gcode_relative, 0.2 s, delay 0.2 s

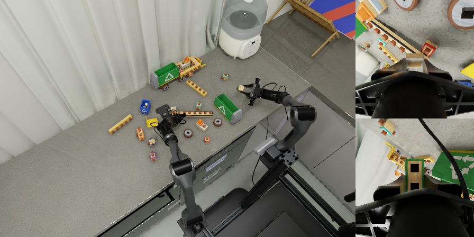R 391 -370 128, 85 36 -40, -52 70 -48, 31. L 480 66 90, 41 -60 -69, 33 80 -49, 30. Camera -135 486 1302, 43 -30 -85, -58 -81 0

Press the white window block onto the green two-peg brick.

T1 G91 G1 X0.0 Y0.0 Z0.0 A0.0 B0.0 C0.0 S0.0
T2 G91 G1 X4.2 Y-1.3 Z-3.9 A1.5 B-1.8 C-1.6 S0.0
